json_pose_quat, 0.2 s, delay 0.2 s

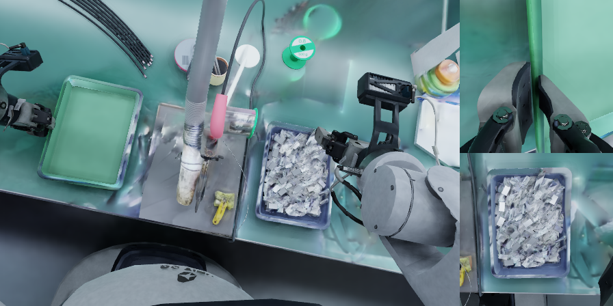R 393 -220 251, 59 1 -81, 2 -100 0, 109. L 360 315 46, 19 -37 -91, 2 -92 38, 3. Camera 143 33 859, 28 -10 -95, 19 -97 15
{"right": {"position": [0.393, -0.220, 0.251], "rotation": [0.003, -0.951, -0.007, -0.310], "gripper": 0.109}, "left": {"position": [0.360, 0.315, 0.046], "rotation": [0.194, 0.976, 0.029, 0.091], "gripper": 0.003}}

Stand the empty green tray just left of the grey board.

{"right": {"rotation": [0.002, -0.951, -0.007, -0.310], "gripper": 0.110}, "left": {"position": [0.360, 0.315, 0.040], "rotation": [0.193, 0.977, 0.027, 0.090], "gripper": 0.000}}
